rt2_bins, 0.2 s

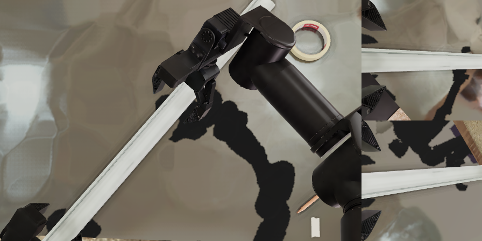R 434 28 55, -38 39 -84, 72 70 -1, 92. L 181 252 61, 41 -34 -85, -64 -77 0, 89. Camera 161 4 1039, 24 0 -97, 1 -100 0

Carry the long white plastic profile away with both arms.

0 128 130 129 128 128 128 29 127 128 128 128 128 128 37
